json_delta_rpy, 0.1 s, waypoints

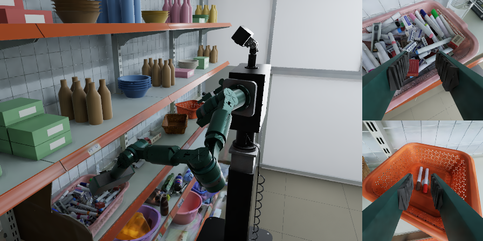R 458 -749 133, 81 -10 -58, -12 -99 -1, 28. L 407 656 141, 60 -28 -75, -42 -91 0, 39. Camera -225 1396 779, 35 -87 -34, -93 -37 0

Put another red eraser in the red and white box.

{"right": {"position": {"x": 0.6, "y": -0.2, "z": -0.2}, "rotation": {"roll": 0.0, "pitch": 0.1, "yaw": -0.2}}, "left": {"position": {"x": -1.6, "y": 2.2, "z": -0.1}, "rotation": {"roll": -0.1, "pitch": 0.4, "yaw": 0.4}}}
